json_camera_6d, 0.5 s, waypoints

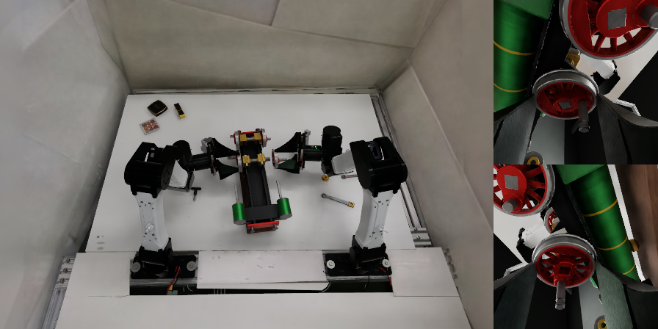R 113 -25 985, -98 -5 17, 6 81 58, 66. L -38 -10 971, 97 -19 15, -6 -80 -60, 66. Camera 953, 0 -51 -86
{"right": {"position": [0.113, -0.025, 0.985], "rotation": [0.166, -0.583, 0.795, 0.062, 0.811, 0.581], "gripper": 0.066}, "left": {"position": [-0.038, -0.010, 0.971], "rotation": [-0.228, -0.573, 0.787, -0.063, -0.798, -0.600], "gripper": 0.066}}

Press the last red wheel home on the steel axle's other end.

{"right": {"position": [0.107, -0.027, 0.979], "rotation": [0.142, -0.591, 0.794, 0.052, 0.805, 0.590], "gripper": 0.051}, "left": {"position": [-0.038, -0.010, 0.971], "rotation": [-0.228, -0.573, 0.788, -0.063, -0.798, -0.599], "gripper": 0.051}}
